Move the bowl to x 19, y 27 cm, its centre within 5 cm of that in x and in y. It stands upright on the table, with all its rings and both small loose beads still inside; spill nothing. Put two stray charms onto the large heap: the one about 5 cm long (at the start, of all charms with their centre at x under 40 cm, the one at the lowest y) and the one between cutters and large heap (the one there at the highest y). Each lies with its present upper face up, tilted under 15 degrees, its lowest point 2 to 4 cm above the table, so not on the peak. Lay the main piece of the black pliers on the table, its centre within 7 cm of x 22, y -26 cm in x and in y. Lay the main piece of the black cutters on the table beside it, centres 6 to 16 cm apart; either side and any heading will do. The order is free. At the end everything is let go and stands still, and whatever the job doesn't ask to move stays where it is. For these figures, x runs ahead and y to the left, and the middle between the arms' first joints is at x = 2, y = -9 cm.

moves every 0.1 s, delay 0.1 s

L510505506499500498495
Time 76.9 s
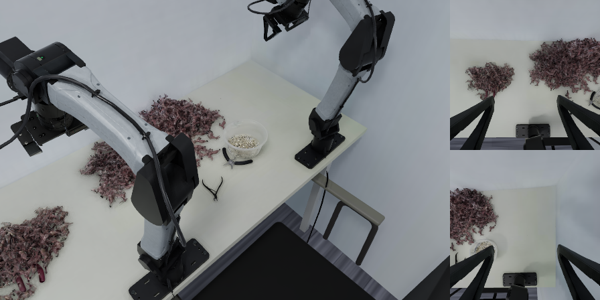C546 R545622502469589535574500567098 L414623379465587535572501570098

L520510512498500497495
L530515517498500495490
L535514518498499495492
L536511516499497496500
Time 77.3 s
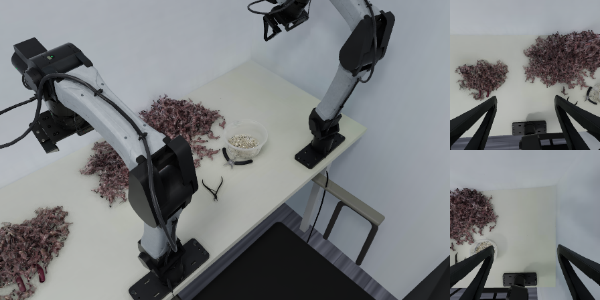C546 R545622502469589535574500567098 L421628384471590533574499567089

L524505509500496498500
L523507509500495498492
L525509511500495497492
L534512516499496496495
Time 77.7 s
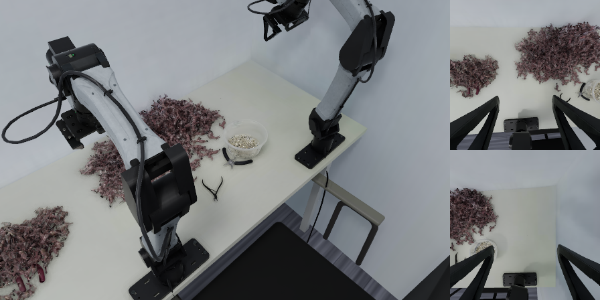C546 R545622502469589535574500567098 L430632389476592531575497566081

L526508512500496497500
L524508512500495497491
L525511514500495497492
L532515519499496496500
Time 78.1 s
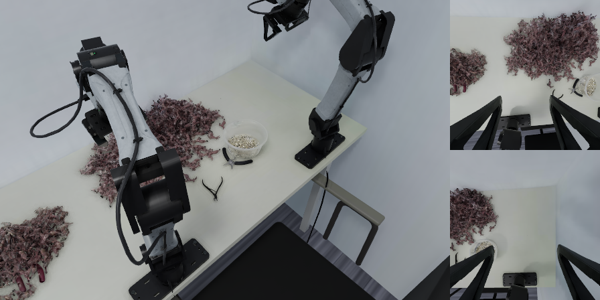C546 R545622502469589535574500567098 L440636394480593530575495566073

L524512515499496497500
L522513516498495496491
L524515517497495496491
L532518520497496495495
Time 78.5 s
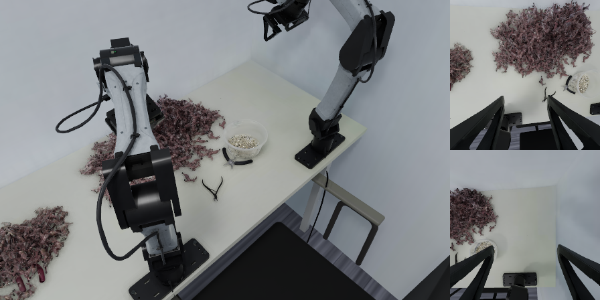C546 R545622502469589535574500567098 L450639400485595528575492566065

L524516516497496496500
L524515516498496496492
L526515517498496496492
L533518520497497495495
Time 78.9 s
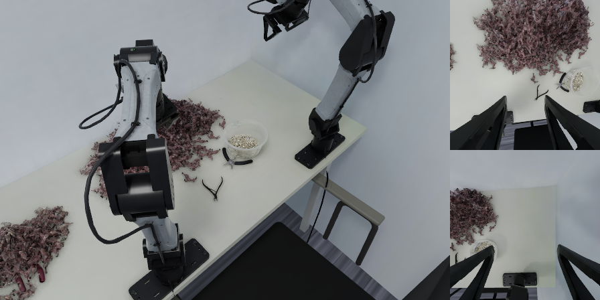C546 R545622502469589535574500567098 L459644405489596526574491566057

L526516516497497496500
L526516516497497495491
L529515517498497494492
L536518520497498493500
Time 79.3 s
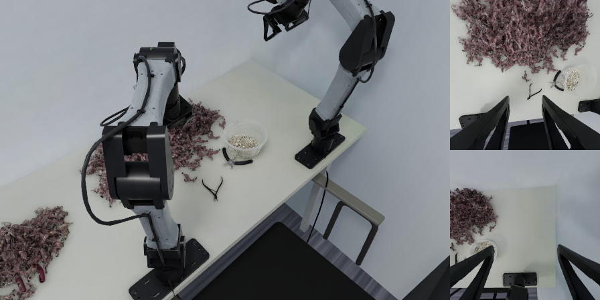C546 R545622502469589535574500567098 L468649411492597523574490567049

L530514517498498494500
L532513518498498493491
L534510520499498492491
L540512523499499491495
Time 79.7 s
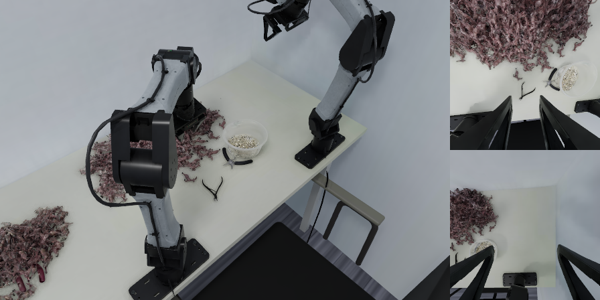C546 R545622502469589535574500567098 L477655416496598519573490568041

L534508519499499492500
L534508519499499492492
L536508521499499492492
L541511524498500491500
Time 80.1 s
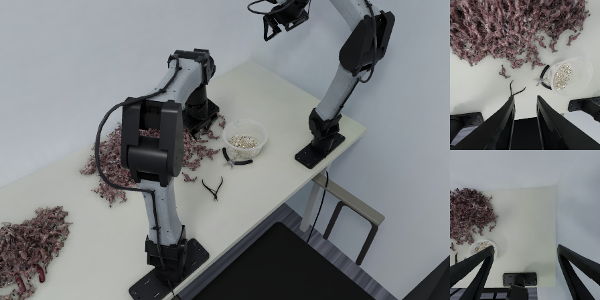C546 R545622502469589535574500567098 L486660421501599517572488568033

L535510518498500492500
L530512515498500493494
L526512512499499493494
L526512512499499494500
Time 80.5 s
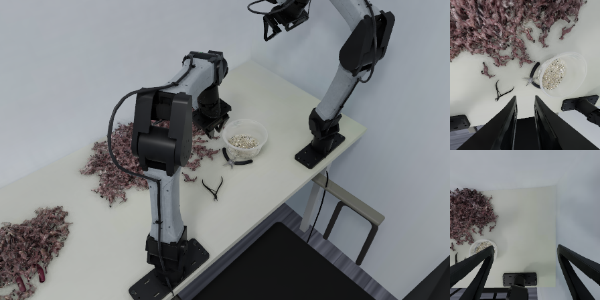C546 R545622502469589535574500567098 L495665427506599515572486568028

L524512511499500494500
L521510509499500495500
L517506508499500495500
L514506506499500496500
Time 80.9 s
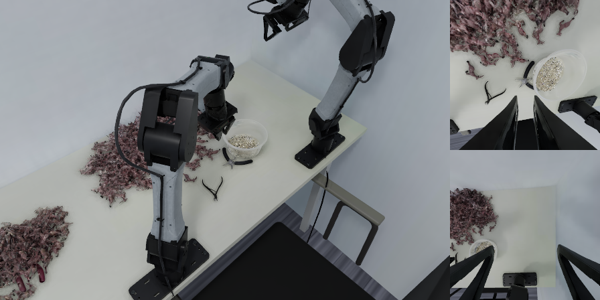C546 R545622502469589535574500567098 L500670430508599515571484569026

L513506504499500496500
L512507503499501496500
L512508502499501497500
L511512500498501497500
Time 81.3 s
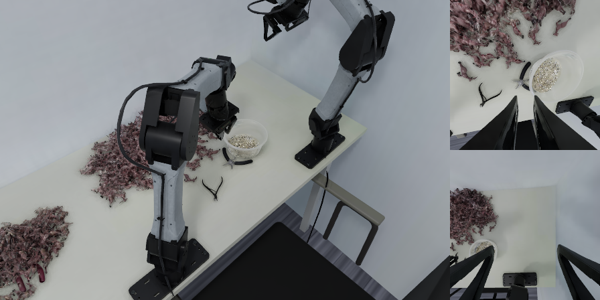C546 R545622502469589535574500567098 L501671432510598516570481569026

L510514498497501498500
L509513496496501498500
L508510495495501498500
L507508495496501498500
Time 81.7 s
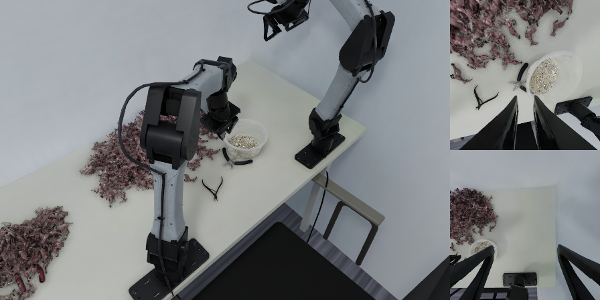C546 R545622502469589535574500567098 L502672433511598517570480568026

L507507494496501498500
L506507494496501498500
L506507494496501498500
L506507494496501498500
L506507494496501499500
L506507494496501499500
L505507494496501499500
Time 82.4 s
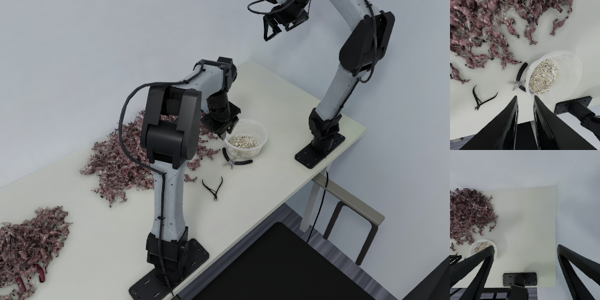C546 R545622502469589535574500567098 L503672433511598517570480568026

L504506494496500499500
L504506494496500499500
L504506494496500499500
L504506494496500499500
L504506494496501499500
L503506494496501499500
L503506494496501500500
L503506495496501500500
L503506495496501500500
L503505495497501500500
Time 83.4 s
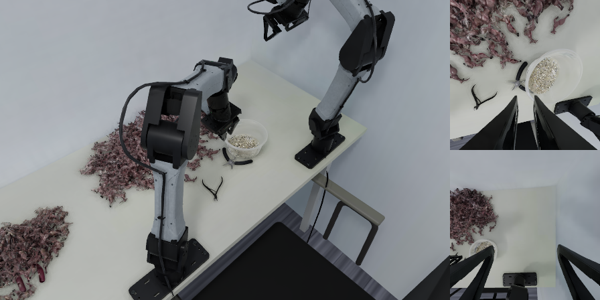C546 R545622502469589535574500567098 L503673433512598517570480568026

L503504495497501500500
L503503495497501500500
L503504495497501499500
L503504495497501500500
L503504495497501500500
L505514498497501500500
L507523500497501500500
L507523500497501500500
L507524500
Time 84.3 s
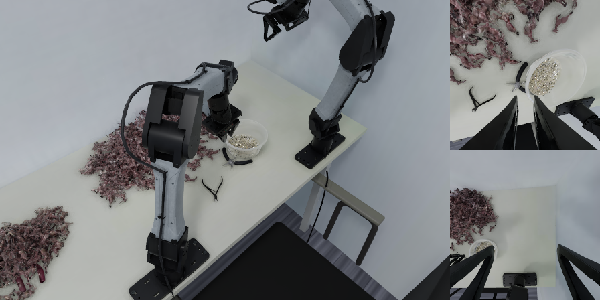C546 R545622502469589535574500567098 L504676433512598515571481568026

L507521502
L507520502
L506519501
L505514500
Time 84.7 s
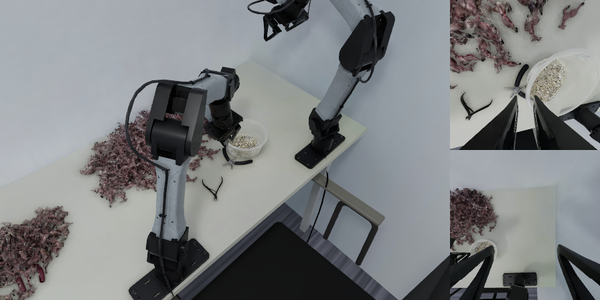C546 R545622502469589535574500567098 L505682434512598515571481568026

L505512499
L505512499
L505514498
L504516498
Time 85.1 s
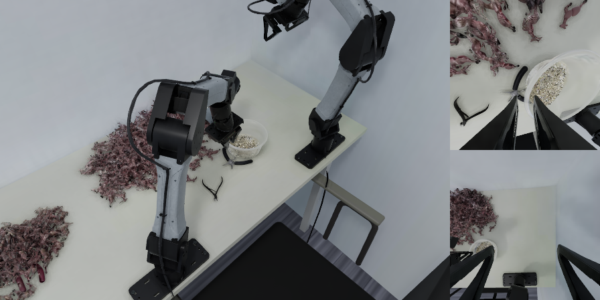C546 R545622502469589535574500567098 L505684435512598516571480568026

L504515497
L504512497
L503509497
L503507497
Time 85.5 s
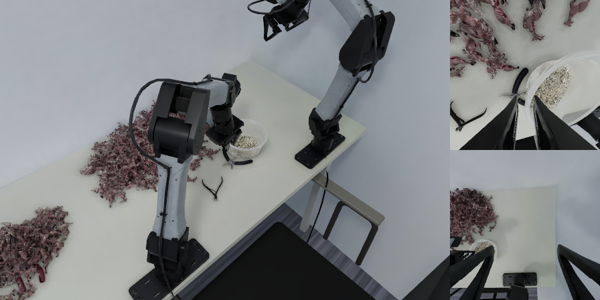C546 R545622502469589535574500567098 L506687435512598516571481568026

L503506496
L503507495
L502507495
L502507495
L502506495
L502506495
L502506495
L502506495
L502506495
L502506495
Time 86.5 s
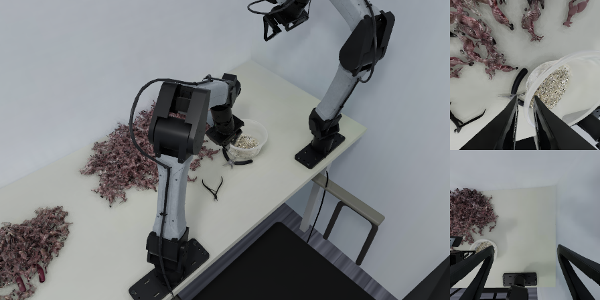C546 R545623502469589535574500567098 L506687435512598516571480568026

L502504496
L501502497
L500501498
L500501498
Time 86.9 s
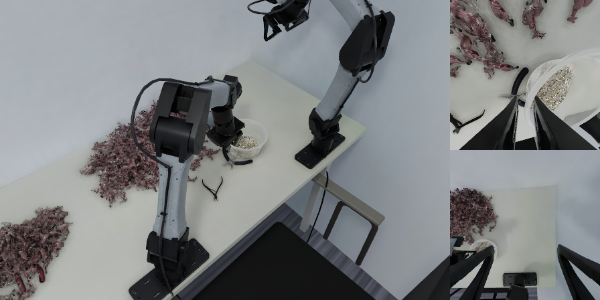C546 R545623502469589535574500567098 L506688435512598515571481568026

L500501498
L500501498
L500501498
L500500498
L500500498
hold
L500500499500499499491
L501500499500500499491
L500499499500500499485
L500499499500500500487
L499499499499500500490
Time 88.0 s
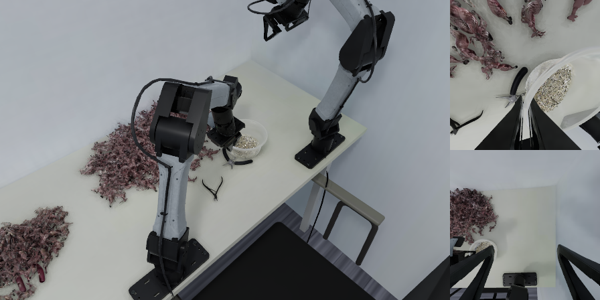C546 R545623502469589535574500567098 L507688435513598515571480568010

L498499498499500501492
L498499498499500501495
L498499498499500501495
R495507492499501499500 L497487497
R490513483497502498500 L497474497
R485520474496504497491 L495461494
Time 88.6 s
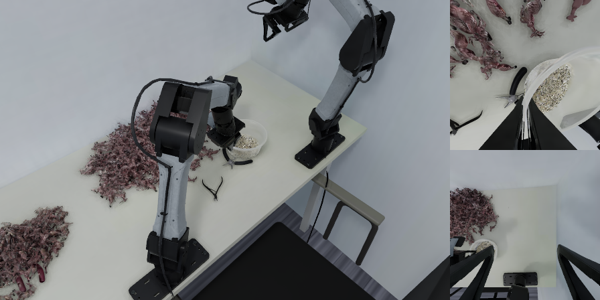C546 R544624501470589533574500567098 L507688435513598514571481568008

R484520471497506497491 L493450494
R486519472498508498492 L493443498503500499493
R486519474498510498489 L484447490505500499493
R485520475498511498490 L476451482507500498493
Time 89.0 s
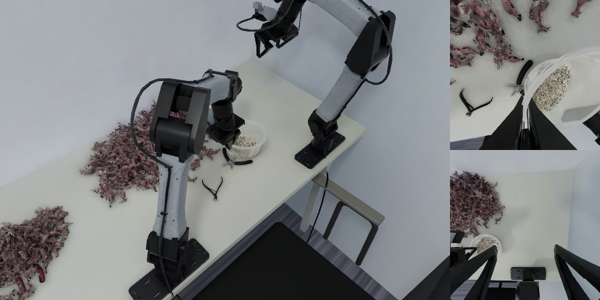C546 R538632490474593526573501568086 L506683431511599508571487569008

R484520474498511498495 L468457473507500498493
R490513483500510499500 L472465479506501498493
R491513484500510499492 L473474479506502498493
R489515482499510499492 L474480477506503498493
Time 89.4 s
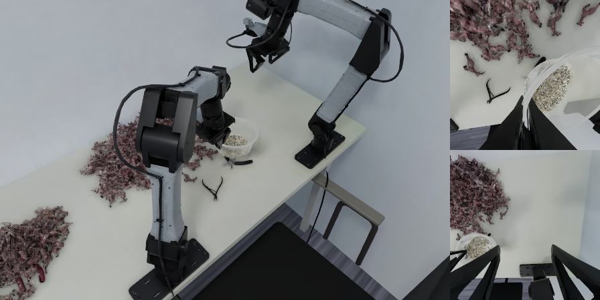C546 R532639480479595523577501564077 L498676424511599509569486571008

R485521475498509497495 L470482472506503498493
R489516481499508498500 L477478483509503497493
R488519483498509497491 L478477485510503497493
R487522481498510496492 L477481481509504497493
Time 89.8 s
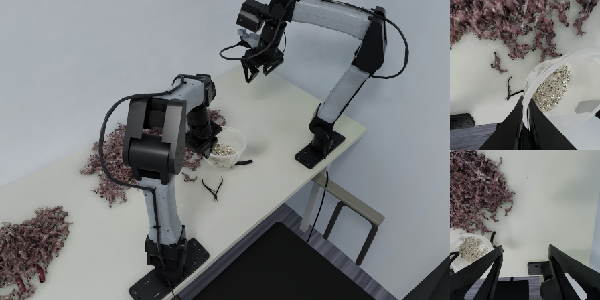C546 R528644472482596521579502561069 L489676414509599507569488571008

R483527475497509495495 L472483476508503497493
R487522481498508496500 L478483484509503497493
R488521483498509497491 L478483484509504497493
R487521481498509497492 L478485480508505497493
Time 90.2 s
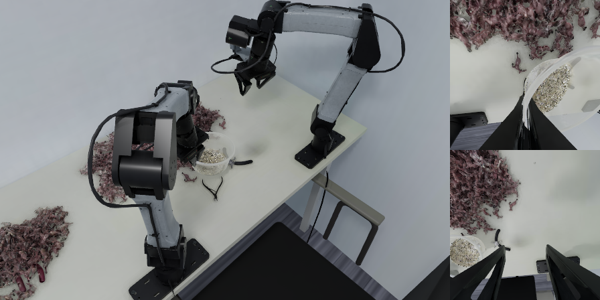C546 R523651464487598517582501557061 L480675406510599508568487572008

R484526474497508495500 L472486473507504497493
R488522480497507495500 L479485479507504498493
R488522479497507496491 L480486478506505498493
R487523477496508496491 L479488475506506498493
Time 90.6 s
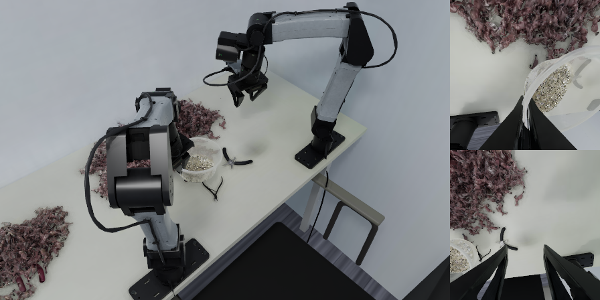C546 R518657457491598515585500553054 L471675399510599510568486572008

R485527469495507495495 L474490469505505498493
R489524475495506495500 L480489474505505498493
R489523475495506495492 L482489475505507498493
R488523473495507496492 L481490473505507498493
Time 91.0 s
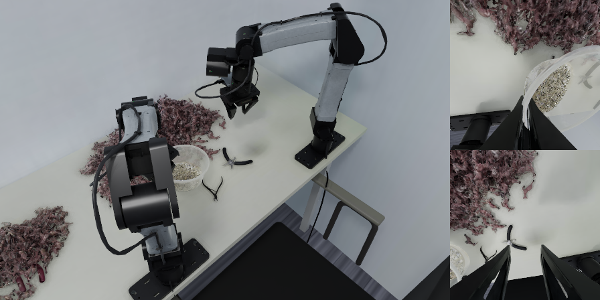C546 R513663449494599512587500550045 L463675391510599511567485573008

R486528468494506494495 L476491467505506498493
R488522474495505496500 L483490474505506499493
R489521478495506497495 L485491474505508498493
R489521480496506498495 L484492473504508498493
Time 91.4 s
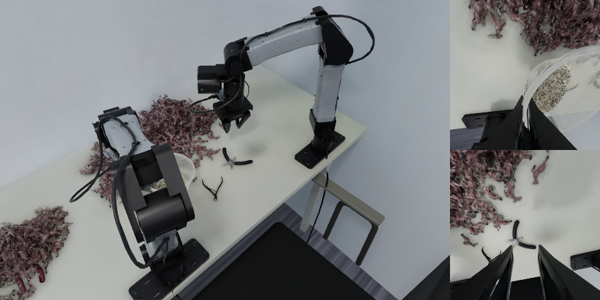C546 R509671441499600508589498546038 L453675382511599511566485573008

R489527477495505497500 L479493467504507498493
R492524481496503496500 L486492474504507499493
R497521487497503497500 L487492474505508499493
R500518491498502497500 L485493472505509499493
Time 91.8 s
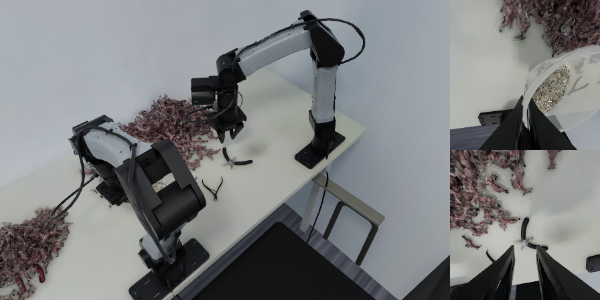C546 R505677436499600504590499543035 L445675374511599511566484574008

R502519492499502497500 L480493467504507499493
R504517493499501495500 L487494475503508499493
R506514495499501495500 L487494476503509499493
R507509497499501496500 L483494474503508499493
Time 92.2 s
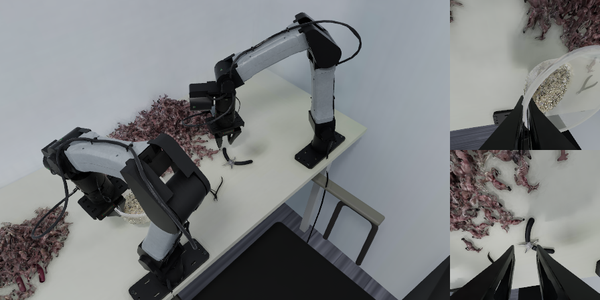C546 R504681434499600503591500542035 L437675365512598513566483573008

R507507497499500496500 L476493468502506499493
R508507498500500495500 L481490477503507500493
R508506498500500495500 L481494478502509501493
R508506498500500495500 L481499477502508501493
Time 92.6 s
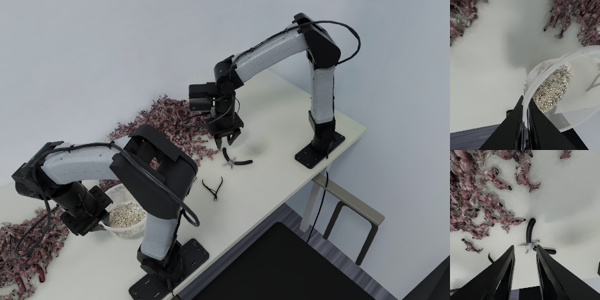C546 R503681434498600503591500541035 L430677357514598514566481573008

R508506498500500495500 L479503475502506501493
R508506498500500495500 L481507480501506503493
R508506498500500495500 L483508488502506505493
R508505498500500496500 L487508493502506505493
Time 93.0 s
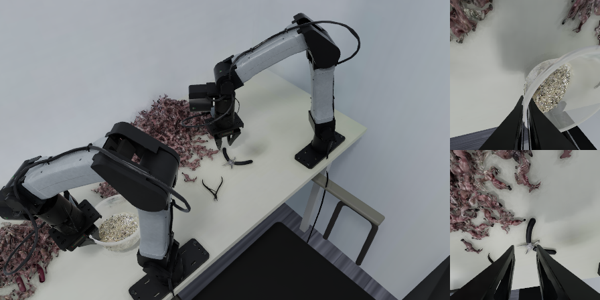C546 R503682434499600503591500541035 L425681350517598514567478571008

R508503498500500496500 L491509493501504504493
R507502499500500497500 L496506495501503502493
R507502500 L499505495
R507502500500500497500 L499505496
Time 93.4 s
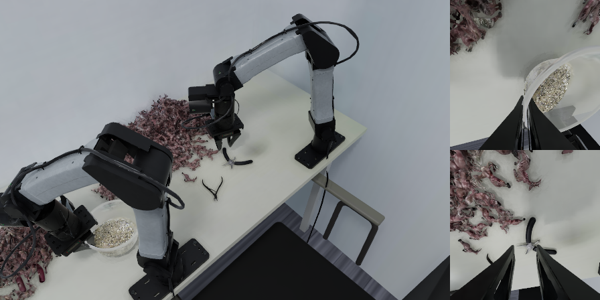C546 R504682433500600503591499541035 L422684349514598514569480569008

R507502500 L501506496
R507502500 L501506496
R507502500500500497500 L500505496
R507502500 L500504496
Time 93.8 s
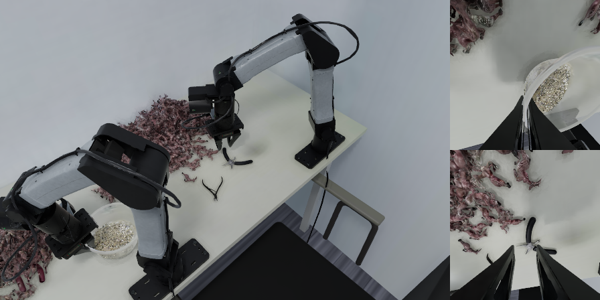C546 R504682433500600503591499541035 L422687348514598514569480569008

R506501501 L501501496
R506501501 L502499496
R505501501 L502498496
R505501501 L502498497
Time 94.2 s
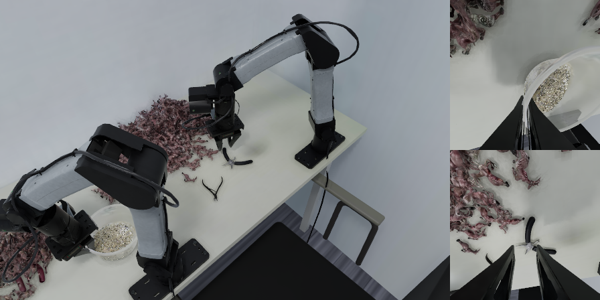C546 R504683433500600502591499541035 L421688348514598514570480569008

R505500501 L502498497
R505500501 L502498497
R505500501 L502498497
R505500501 L502498497
R505500501 L502498497
R504500501 L502498498
R503500501 L502498499
L502498499
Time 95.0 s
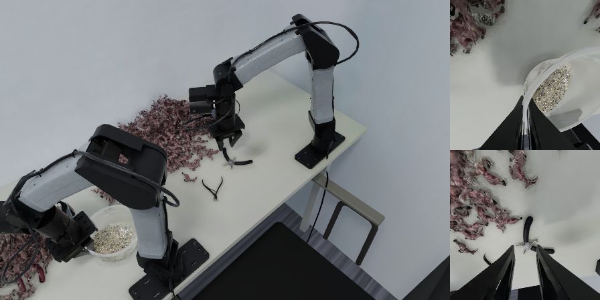C546 R505683433502600503591497541035 L421688348514598515570480568008

L502498499
L502498499
L502498499
L502498499
L502498499
L502498500
L502498500
L502498500
L502498500
L502498500
L501498500
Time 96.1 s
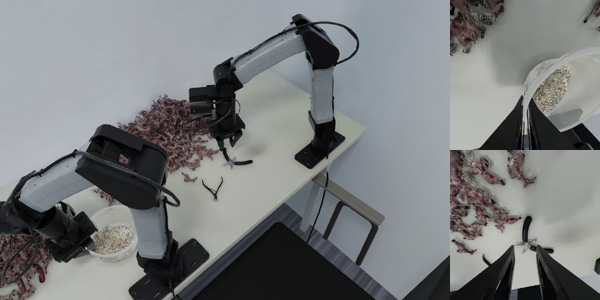C546 R505683433502600503591497541035 L422688347514598515570480568008

L501498500
L501498500
L501498500
R500504500 L501498500500500500519
R501508500 L501498500500500500519
R501514500 L501499501500500499514
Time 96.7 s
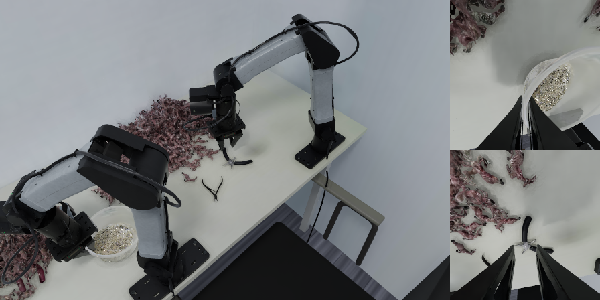C546 R506683433503600503591496541035 L422688347513598514571480568017

R497517500500501502500
R492519499500501504500 L497490499
R488520499499501505500 L495479497
R486516499499501506500 L492470496
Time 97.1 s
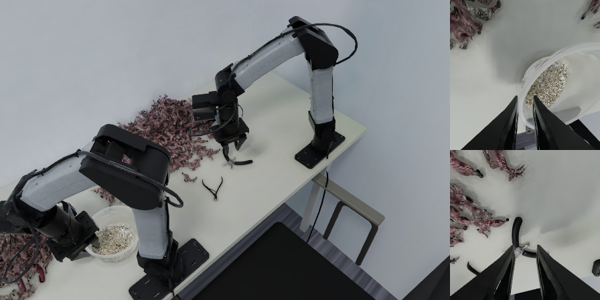C546 R510688434507600503591492541035 L423687347515598514570479568025

R485512498499501506500 L490469496
R485508498499501506500 L494473497
R485507498499501506500 L497478497
R487507498500501505500 L497482497
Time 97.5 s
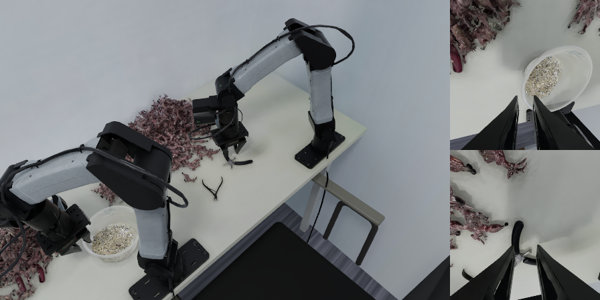C546 R509691434506600503591493541035 L421678346514598515570480568025

R489507498500501504500 L496487498
R490507499500501504500 L495488498
R490506500500501504500 L494489498
R490505499500501505500 L493488498
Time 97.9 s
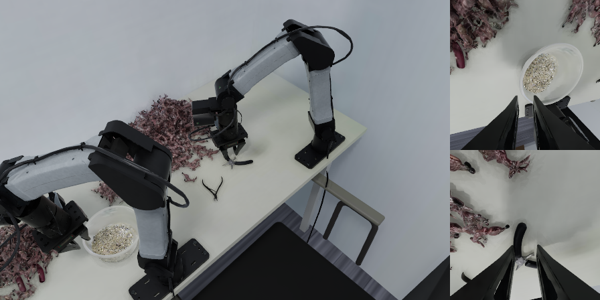C546 R509693434506600503591493541035 L421674345516598515570479568025

R489505499500501505500 L493488498
R489505499500501504500 L493488498
R489504499500501504500 L493490498
R489504499500501505500 L494494498
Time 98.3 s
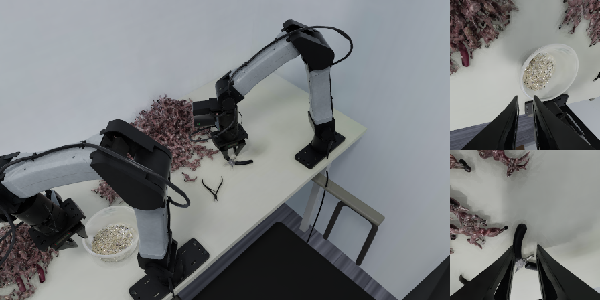C546 R509693434506600503591493541035 L421671345515598515570479568025

R489504499500501505500 L495497499
R489504499500501504500 L494498499
R489504500500501504500 L494498499
R489504499500501505500 L493498499
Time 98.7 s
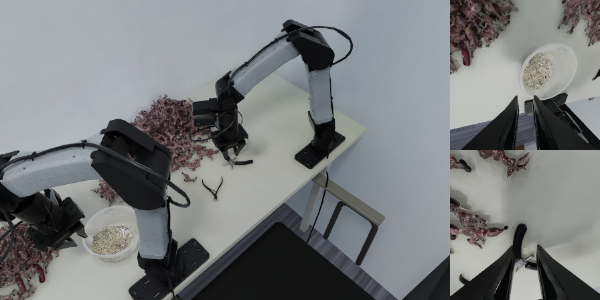C546 R509693434506600503591493541035 L421671345516598515570479568025

R489504499500501504500 L493498499
R489504499500501504500 L493498499
R489504499500501504500 L493498499
R489504499500501505500 L493498499
R489504499500501504500 L494498499
R489504499500501504500 L496499499
R489504499500501504500 L498501499
R489504499500501504500 L498502499
